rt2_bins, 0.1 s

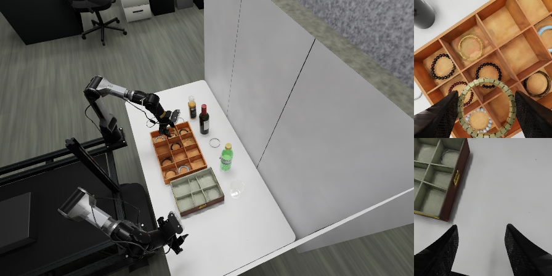R 213 -376 206, 58 16 -79, 26 -97 -1, 50. L 309 136 169, 22 -13 -97, -54 -84 -1, 60. Camera 246 -579 1133, 20 52 -83, 93 -36 0

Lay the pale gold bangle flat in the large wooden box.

0 128 128 128 128 128 128 126 121 127 121 130 131 124 114
